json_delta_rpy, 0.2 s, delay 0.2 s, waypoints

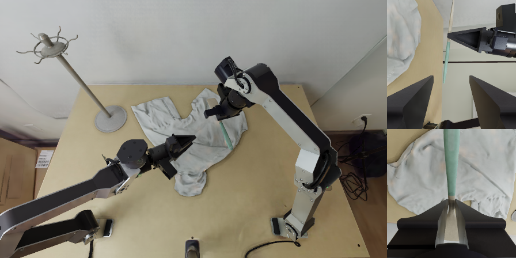R 353 -101 181, 14 18 -97, -35 93 12, 10. L 253 6 204, 49 -85 -20, 2 -22 98, 47. Camera 41 3 702, 46 -1 -89, 0 -100 1

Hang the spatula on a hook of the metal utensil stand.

{"right": {"position": {"x": -32.1, "y": 28.2, "z": 21.4}, "rotation": {"roll": 2.0, "pitch": -0.7, "yaw": 1.4}, "grip": 0.00}, "left": {"position": {"x": -10.4, "y": -27.1, "z": -2.5}, "rotation": {"roll": 2.1, "pitch": -3.9, "yaw": -4.8}, "grip": 0.52}}
